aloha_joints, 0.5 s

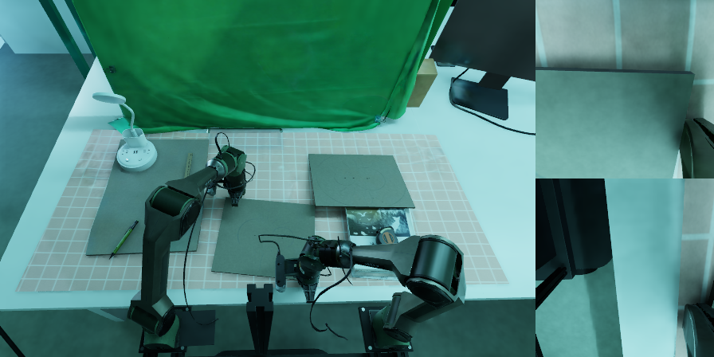R joints 62 92 -41 0 44 -29, 109 -87 15, -3 -2 -100, 100 -1 -3, 0. L joints -28 122 -91 3 59 -114, 394 123 15, 3 -1 -100, 100 -3 3, 0. Camera -135 33 908, 56 -1 -83, 1 -100 1
[-0.485, 2.137, -1.591, 0.060, 1.027, -1.990, 0.00, 1.087, 1.611, -0.717, 0.005, 0.769, -0.500, 0.00]

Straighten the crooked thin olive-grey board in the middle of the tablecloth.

[-0.489, 2.111, -1.564, 0.051, 1.066, -2.003, 0.00, 1.069, 1.589, -0.710, -0.007, 0.780, -0.544, 0.00]
